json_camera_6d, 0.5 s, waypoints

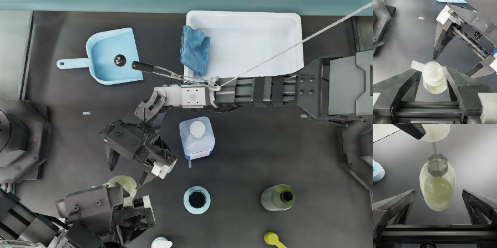R -130 111 712, -44 81 39, -83 -53 17, 64. L -146 123 617, -21 -51 83, 97 -23 10, 30. Camera 803, -1 -26 -97
{"right": {"position": [-0.130, 0.111, 0.712], "rotation": [-0.346, 0.252, -0.904, -0.829, -0.533, 0.169], "gripper": 0.064}, "left": {"position": [-0.146, 0.123, 0.617], "rotation": [-0.137, -0.827, -0.546, 0.969, -0.227, 0.102], "gripper": 0.030}}

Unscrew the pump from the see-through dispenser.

{"right": {"position": [-0.126, 0.108, 0.709], "rotation": [-0.344, 0.256, -0.903, -0.831, -0.532, 0.165], "gripper": 0.064}, "left": {"position": [-0.146, 0.101, 0.550], "rotation": [-0.169, -0.842, -0.512, 0.962, -0.253, 0.100], "gripper": 0.014}}
